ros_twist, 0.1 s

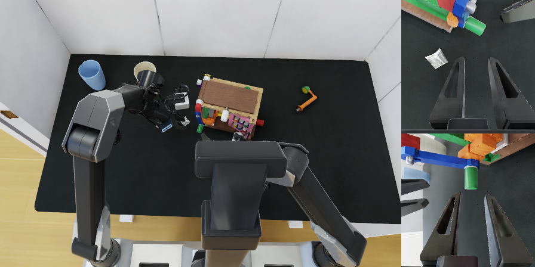R 335 34 65, 83 41 -37, -14 -50 -86, 28. L 373 112 101, 3 -62 -78, -97 -19 11, 27. Camera -30 40 968, 39 1 -92, 1 -100 -1

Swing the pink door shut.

right_twist: {linear: {x: -0.005, y: 0.002, z: 0.012}, angular: {x: 0.10, y: 0.00, z: 0.04}}
right_gripper: {position: 0.028}
left_twist: {linear: {x: 0.000, y: 0.000, z: 0.000}, angular: {x: 0.00, y: 0.00, z: 0.00}}
left_gripper: {position: 0.028}
